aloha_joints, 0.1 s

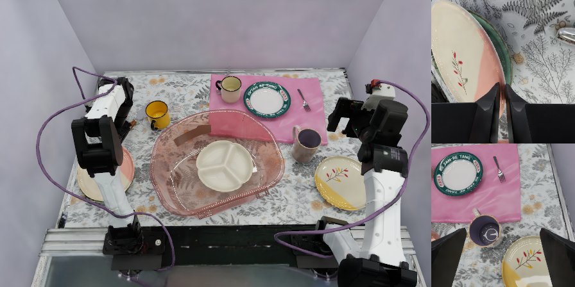R joints -14 54 60 -33 -10 1, 298 -351 285, 91 -6 -41, -10 -99 -8, 91. L joints 5 119 98 -80 -33 -60, 331 402 91, -20 53 -83, 84 -34 -42, 5. Camera -186 20 958, 51 2 -86, 0 -100 -2
[0.083, 2.071, 1.712, -1.398, -0.570, -1.047, 0.06, -0.253, 0.936, 1.054, -0.571, -0.174, 0.022, 0.99]

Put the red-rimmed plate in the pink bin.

[0.083, 2.056, 1.741, -1.507, -0.632, -1.029, 0.00, -0.253, 0.936, 1.054, -0.571, -0.174, 0.022, 0.99]
